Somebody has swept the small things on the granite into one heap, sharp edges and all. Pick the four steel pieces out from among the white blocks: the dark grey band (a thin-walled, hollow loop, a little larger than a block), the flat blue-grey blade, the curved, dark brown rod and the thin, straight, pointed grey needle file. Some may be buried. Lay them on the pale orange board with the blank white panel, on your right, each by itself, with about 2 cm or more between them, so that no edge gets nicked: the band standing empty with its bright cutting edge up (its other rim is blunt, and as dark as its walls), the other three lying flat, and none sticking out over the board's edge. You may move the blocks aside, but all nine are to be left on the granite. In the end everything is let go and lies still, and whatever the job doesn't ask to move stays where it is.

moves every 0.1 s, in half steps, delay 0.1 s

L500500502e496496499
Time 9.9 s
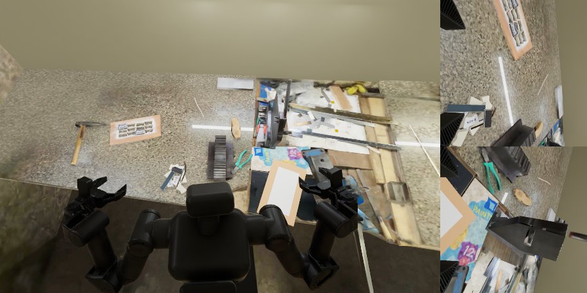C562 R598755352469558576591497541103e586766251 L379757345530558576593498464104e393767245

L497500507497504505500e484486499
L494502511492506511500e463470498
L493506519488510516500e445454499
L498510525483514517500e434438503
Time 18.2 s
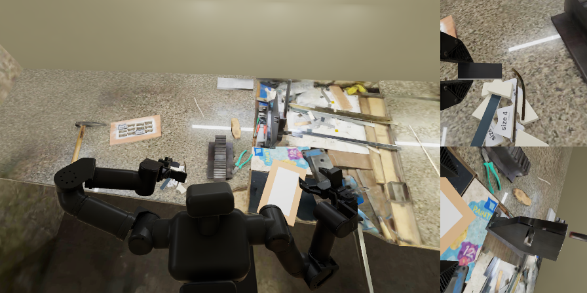C562 R598755352469558576591497541103e586766251 L428784377499584554467551420024e371685311

hold
hold
hold
L494502503e500500498
L481508505494492503490e505498505
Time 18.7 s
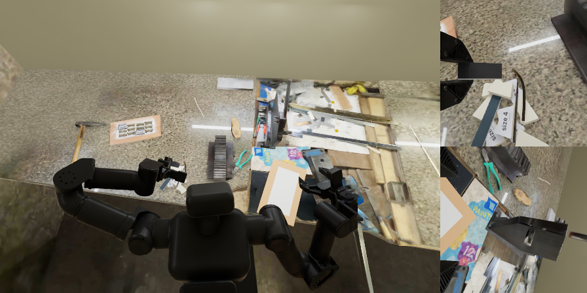C562 R598755352469558576591497541103e586766251 L428784377500584554468551420024e371684311

L461514510489484506490e511494514
L448520515485478509490e518490523
L438524514480472511490e526488532
L435522513475466510490e533488539
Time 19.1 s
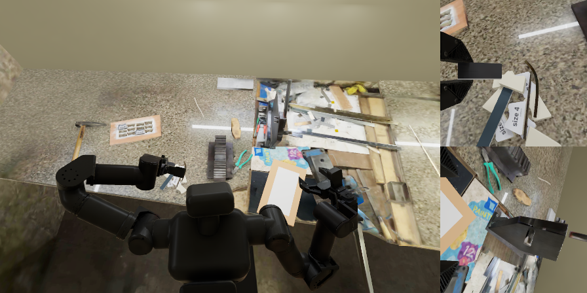C562 R598755352469558576591497541103e586766251 L420787378490589545476542412024e373683314

L443518509473462509490e538490544
L456514505473458507490e543492550
L478512500470454501490e550494555
L503508495467454495490e556498556
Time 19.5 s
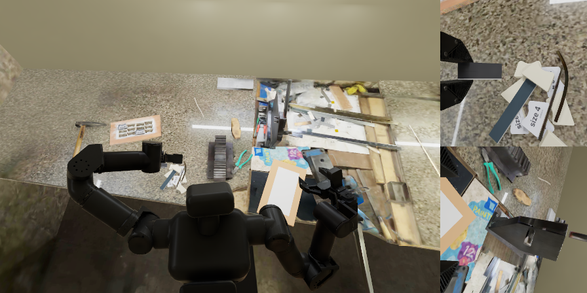C562 R598755352469558576591497541103e586766251 L409791378476595520502521402024e380681322

L533500492468454491490e560502555
L567496489467454485490e564506556
L602492489466456479490e568512556
L628486489467458473490e567516552
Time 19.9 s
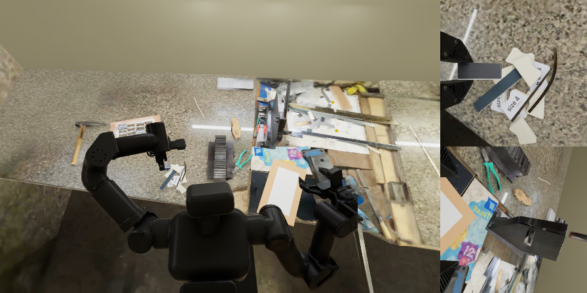C562 R598755352469558576591497541103e586766251 L418791374484598488536494407024e392681333

L650478489466460467490e569518547
L665466491467462463490e568522543
L673458494469466462490e565524538
L672450496469472461490e564526534
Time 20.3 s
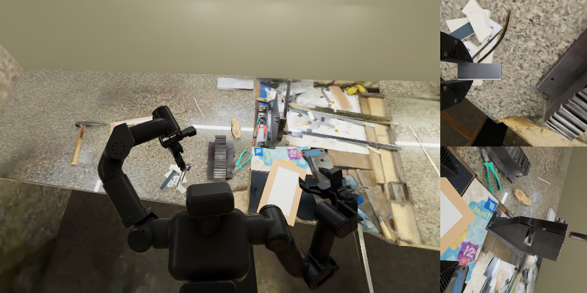C562 R598755352469558576591497541103e586766251 L450785371515592464555461426024e405684342

L664444497471476460490e559526529
L648440500476480463490e553524524
L628442499478484467490e546522519
L603448499481488473490e537520514
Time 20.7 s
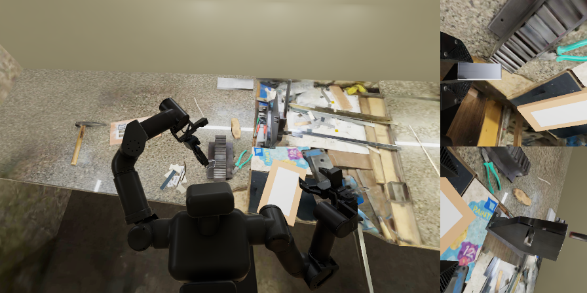C562 R598755352469558576591497541103e586766251 L481772370546575452551434446024e415689347

L573462500487492480490e528516510
L545476501492494487490e517510505
L518492499497498494490e507504503
L506500499
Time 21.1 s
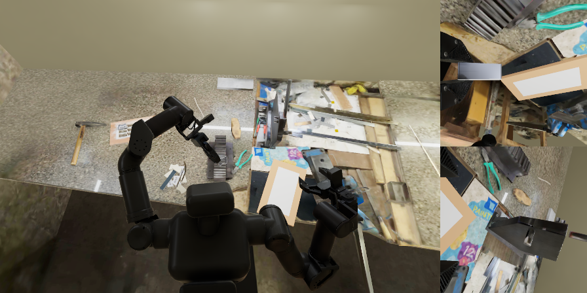C562 R598755352469558576591497541103e586766251 L494765370558564450545423454024e420691348

L502500500
hold
hold
hold
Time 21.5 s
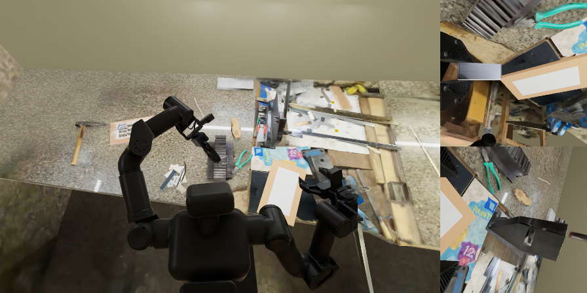C562 R598755352469558576591497541103e587766251 L494765370558564450545423454024e420691349

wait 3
R500498502500500498500e504496499
R503494508499498492500e516488499
R507488517497494482500e532474499
R506482525498492474500e547460500
R502478536497488468500e557448503
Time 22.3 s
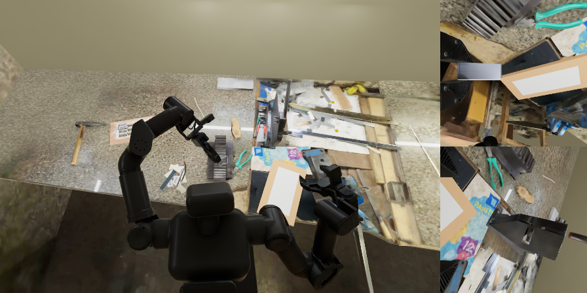C562 R599753355472560575590489542103e591762251 L495765370558564449545423454024e421691349

R495474543498484462500e568434509
R485470555497478456500e574420518
R468472562496476454500e576408528
R449476569499470456500e574400541
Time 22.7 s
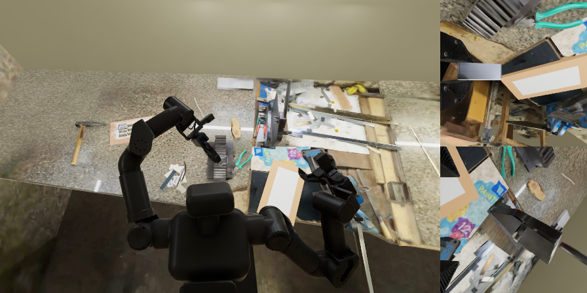C562 R598747365482567572579466552103e604749254 L495765370558564449545423454024e421691349

R427486571501464455500e565396552
R408494572501462457500e558394567
R384506568500458462500e549392585
R363522557500454465500e535396600
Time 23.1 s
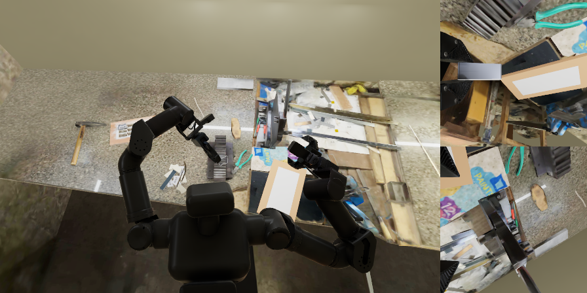C562 R583743380486571569550445566103e617729266 L495765370558564449545423454024e421691349

R347538544499452470500e520406606
R336550527498452476500e507414616
R331558508497452480500e493428617
R334564487496452487500e480442615
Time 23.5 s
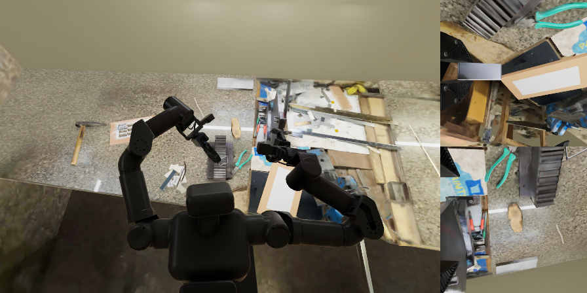C562 R552749389478573565516437576103e620710287 L495765370558564449545423454024e421691349

R339566472494454491500e473456608
R355564459495460495500e466466601
R368560451495464497500e462478591
R388556446494468499500e464486577
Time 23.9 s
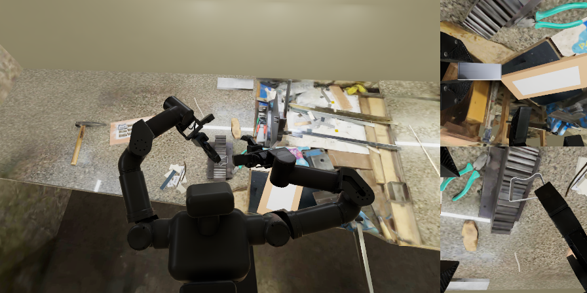C562 R521761384464575555489438578103e615702307 L495765370558564449545423454024e421691349

R408544448494474501500e468492562
R439532459494482501500e475496545
R463520474496490501500e484498527
R486510488e492500513
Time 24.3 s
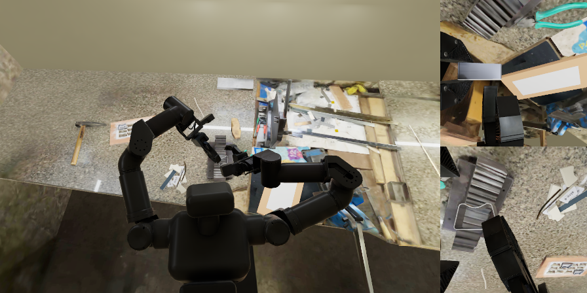C562 R505768375456577546477440577103e610700318 L495765370558564449545423454024e421691349

R497504496
hold
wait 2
R500500500500500500492
R500500500500500500492
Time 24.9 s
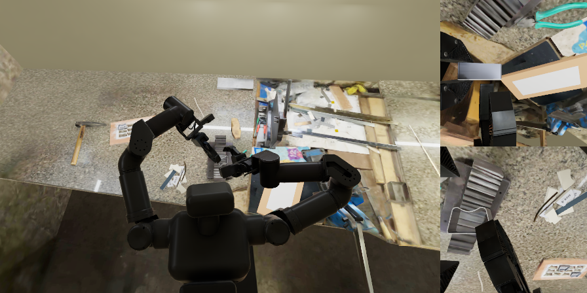C562 R504769374455577546477441577103e609700320 L495765370558564449545423454024e421691349

R498500500500500500484
R500500500500500500484
R500500500500500500484
R500500500500500500484
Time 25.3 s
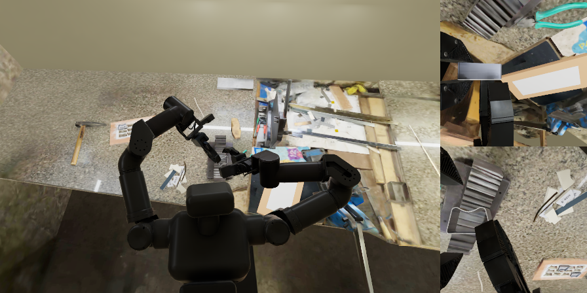C562 R504769374455577546477441577086e609700320 L495765370558564449545423454024e421691349

R500500500500500500484
R500500500500500500484
R500500500500500500484
R500500500500500500484
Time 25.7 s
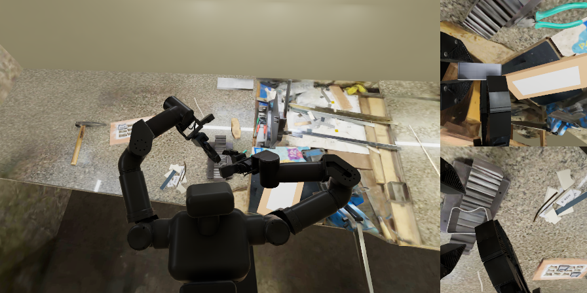C562 R504769374455577546477441577066e609700320 L495765370558564449545423454024e421691349

R500500500500500500484
R500500500500500500484
R500500500500500500484
R500500500500500500484
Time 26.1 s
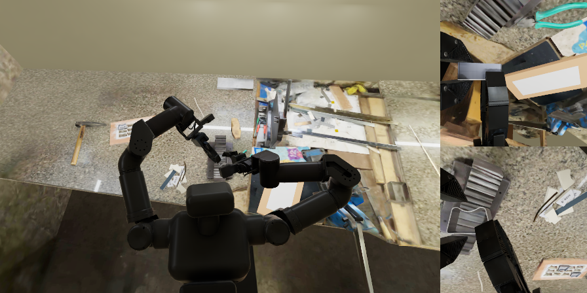C562 R504769374455577546477441577045e609700320 L495765370558564449545423454024e421691349

R500500500500500500484
R500502498500500500484
R500502498500500500484
R500502498500500500492
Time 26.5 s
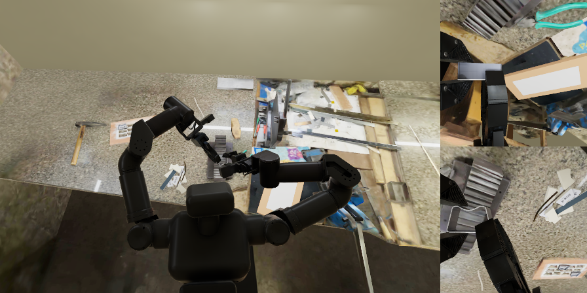C562 R504769375455577546477440577036e609700320 L495765370558564449545423454024e421691349

R500502498500500500492
R500502498500500500492
hold
hold
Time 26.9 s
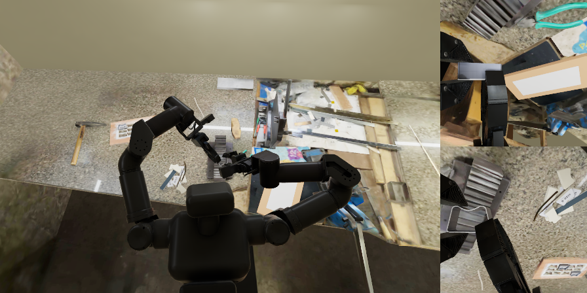C562 R504769375455577546477440577036e609700320 L495765370558564449545423454024e421691349

hold
L500500500500500500539
L500500500500500500539
L500500500500500500532
L500500500500500500515
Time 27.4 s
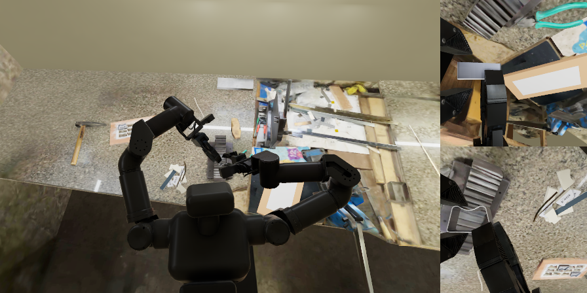C562 R504769374455577546477440577036e609700320 L495765370558564449545423454053e421691349

L500500500500500500505
hold
hold
hold
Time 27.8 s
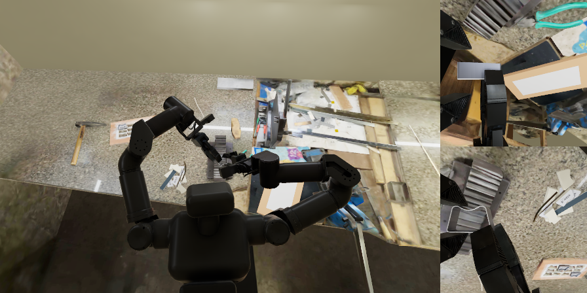C562 R504769374455577546477440577036e609700319 L495765370558564449545423454062e421691349

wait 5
R520508511495504497490e503500495
R571534535486518490490e510502484
R640564560475536484490e519506468
R707590563464552478490e527512453
R752606539456562477490e529518444
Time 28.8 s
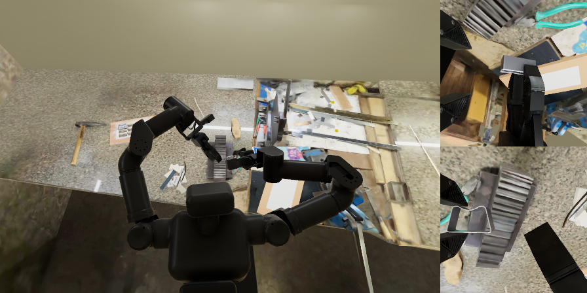C562 R524779381470586541485454587036e611701316 L495765370558564449545423454062e421691349

R772612500450564478490e530522438
R762608457448564482490e526526439
R725592428453558487490e521528446
R667570422462544492490e515524455
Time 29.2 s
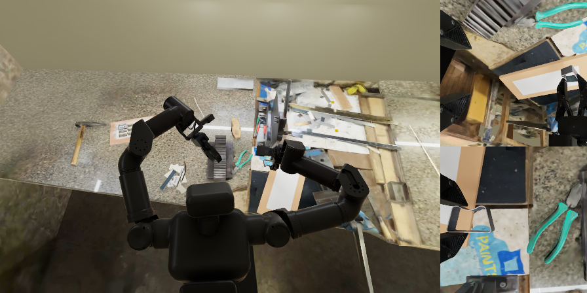C562 R575800378496599514521487597036e616705305 L495765370558564449545423454062e421691349

R600544443477528498490e510516472
R539518477492512499490e504506487
R506500497
R498498502
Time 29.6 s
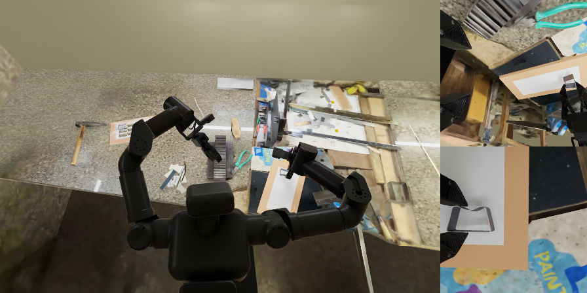C562 R593808369500600500537500593036e618708300 L495765370558564449545423454062e421691349

hold
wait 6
R502510500
R506518499
R506514497
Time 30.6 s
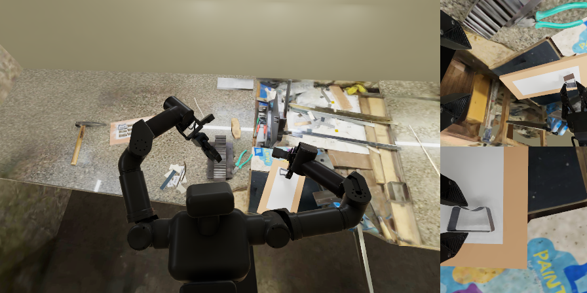C562 R593809370500600501537499593036e618708300 L495765370558564449545423454062e421691349

R503514495
R504518497
R505516495
R503512495
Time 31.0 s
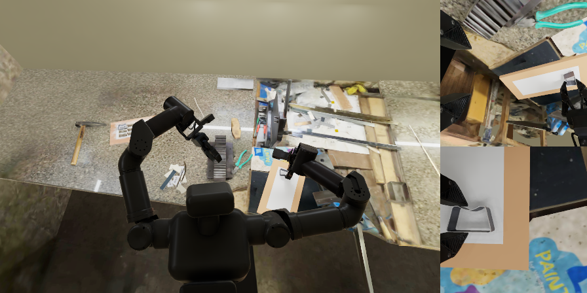C562 R594811370500600501537499593036e618708301 L495765370558564449545423454062e421691349

R501506496498500500514
R501504496498500500514
R502502498500500500512
R502502498500500500505
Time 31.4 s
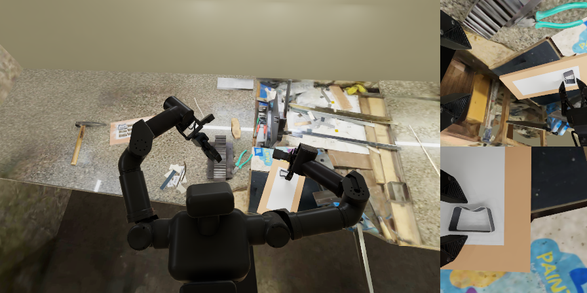C562 R594812370500600500537500593046e618708301 L495765370558564449545423454062e421691349

hold
R499502496
R501502496
R501502496
R501490496
R500478498
R500482500
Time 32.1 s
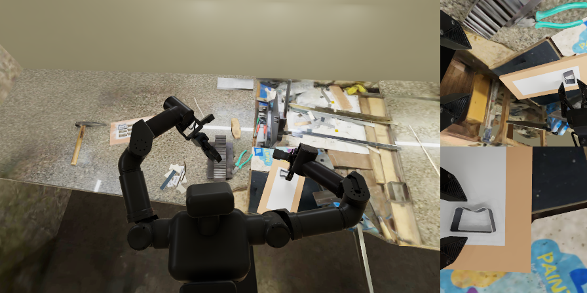C562 R594811369500600500537500593049e618708300 L495765370558564449545423454062e421691349

R500482500500502500513
R500476498500502500513
R500468502500500500510
R500476502
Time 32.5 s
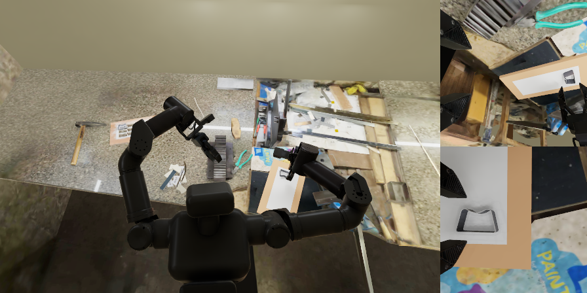C562 R594807369500600499537501593060e619708299 L495765370558564449545423454062e421691349

R501488504
hold
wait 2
L492508501503500504500e498496498
L470530505510502511500e489488496
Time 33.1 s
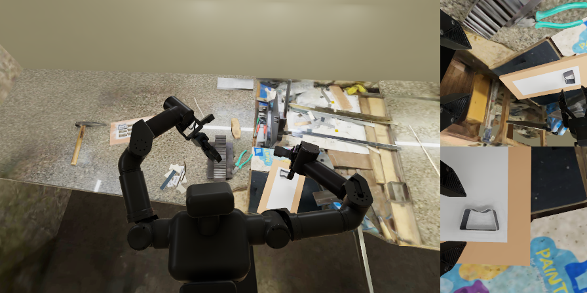C562 R594805369500600500537500593062e619708298 L494765370558564450545423454062e420691348

L436558506518504521500e478478489
L402578510525504530500e467468483
L372588511528502536500e455458475
L347590507531500539500e448454468
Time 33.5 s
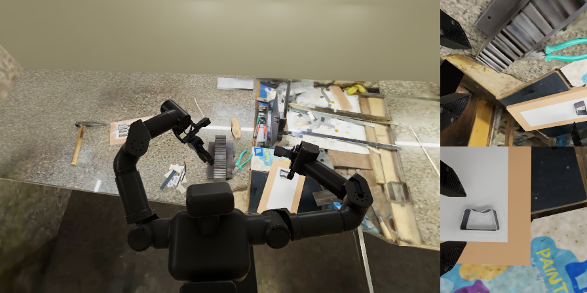C562 R594805369500600500537500593062e619708298 L480778373545580459555440442062e416686346

L329588498531498541500e443450461
L323578483529494538500e440450453
L326568466526490534500e439452447
L337556448521486531500e440456443
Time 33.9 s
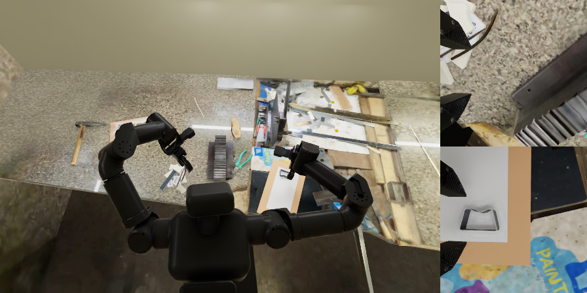C562 R594805369500600500537500593062e619708298 L447797373521596480569472434062e405677338

L359544434518482525500e444462442
L384534426515480520500e446468442
L410524422512480514500e452474445
L436516430510482511500e462480452
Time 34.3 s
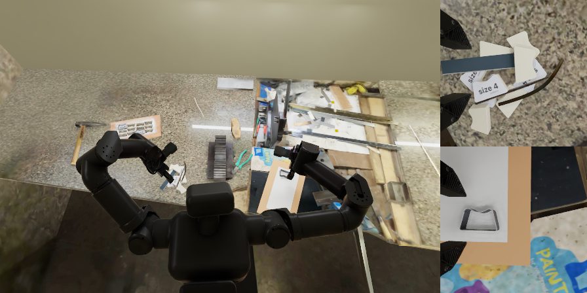C562 R594805369500600500537500593062e619708298 L420806361505600496580494440062e394671328

L458510442507484507500e472486464
L480504463503490504500e482492477
L491500483e492498491
L499500496
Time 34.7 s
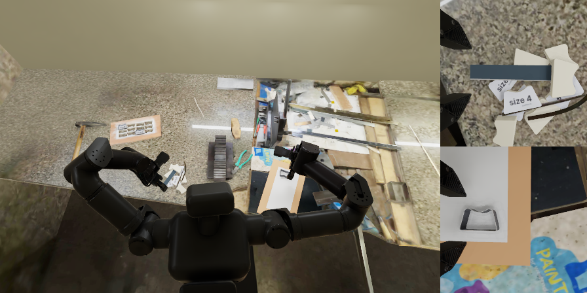C562 R594805369500600500537500593062e619708298 L413808352500600500585500448062e389668322

L499500496
L499500496
L499500496
L499502496
L499502496
L499502496
L499502496
L499502496
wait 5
L507506507500500500476
L514512514500500500476
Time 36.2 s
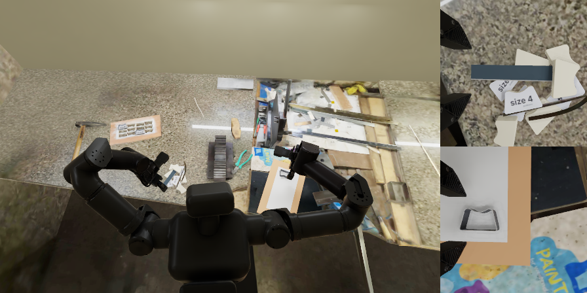C562 R594805369500600500537500593062e619708298 L413808351500600500585500448059e389668322

L511520516502500500481
L504526510502502500493
L501530504
L501520504
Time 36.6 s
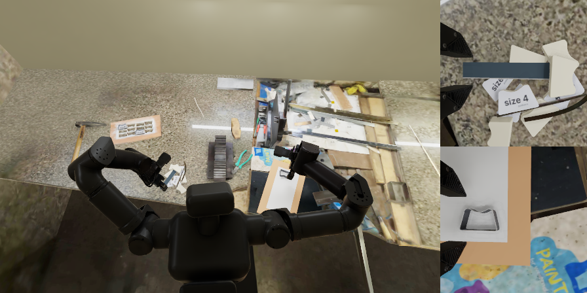C562 R594805369500600500537500593062e619708298 L414812352500600500585500447039e390671325

L501516504
L501516506
L501512506
L501508506
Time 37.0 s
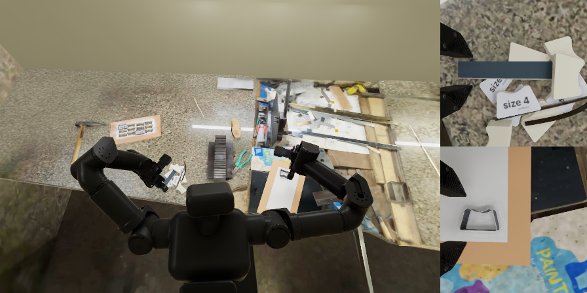C562 R594805369500600500537500593062e619708298 L414816352500600500585500447039e390674327

L501502508502498500462
L501500508502498500462
L501500508502500500472
L501500508502500500476
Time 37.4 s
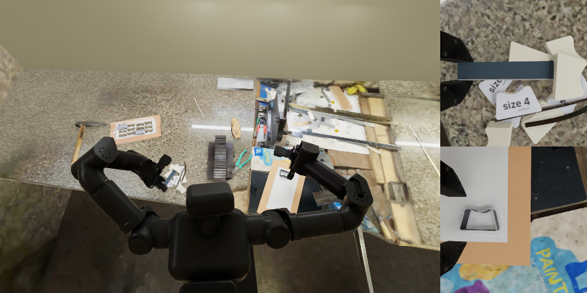C562 R594805369500600500537500593062e619708298 L414816352500600500585500448025e389675327

L501498508502500500476
L501498508502500500476
L501496506
L498494502
L496488499
L495486497
L496478499
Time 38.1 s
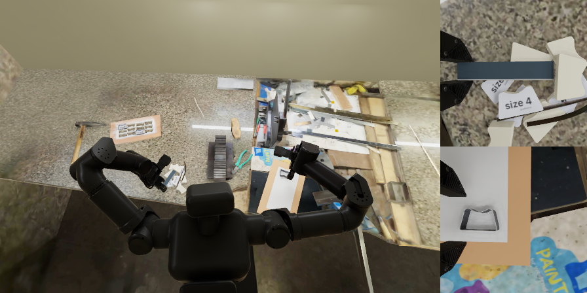C562 R594805369500600500537500593062e619708298 L414815351500600500585500447025e389674326

L498470498
L498474502
L499474506
L499470504
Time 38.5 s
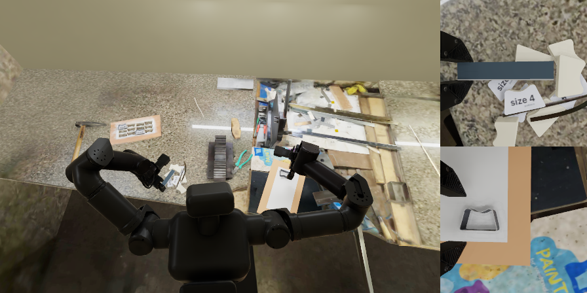C562 R594805369500600500537500593062e619708298 L413811350500600500585500447025e388670323

L501466506
L501466506
L499468506
L499468506
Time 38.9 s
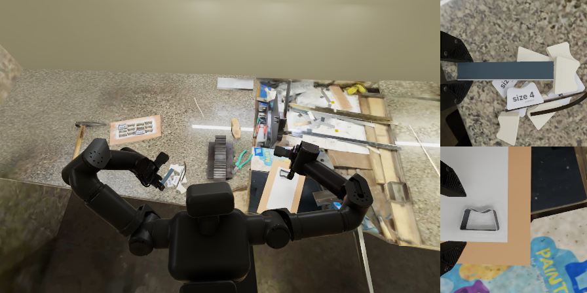C562 R594805369500600500537500593062e619708298 L413805350501600500585499448025e389666319

L499468506
L499466506
L499466506
L499468506
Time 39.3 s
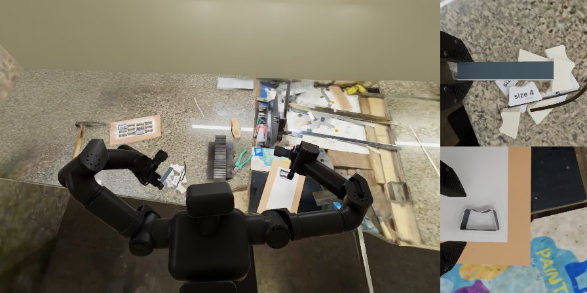C562 R594805369500600500537500593062e619708298 L413800350501600500585499448025e389663316

L499480506
L499492504
hold
hold
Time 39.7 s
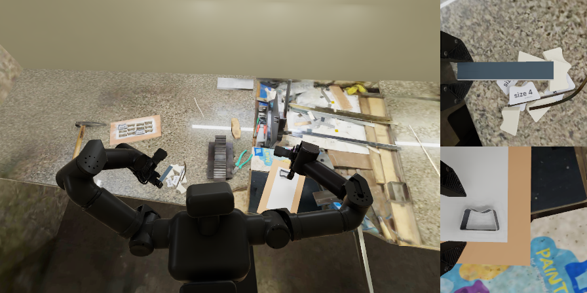C562 R594805369500600500537500593062e619708298 L413796351500600500585500448025e389661314

L501496504
L501496504
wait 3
L505502505502500498490e498502502
L518508513504498489490e483512497
L537514526508498474490e462526490
L554516534512496462490e442544479
L568514542518494450490e428558469
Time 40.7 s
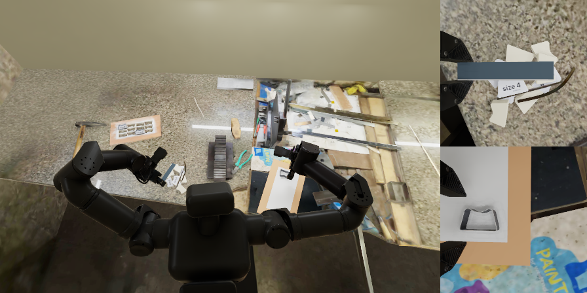C562 R594805369500600500537500593062e619708298 L418798354513599505585492447025e385664312

L582506543521496442490e421574462
L588492540522498436490e418590455
L592476540527498431490e420604444
L588460530529500428490e427616437
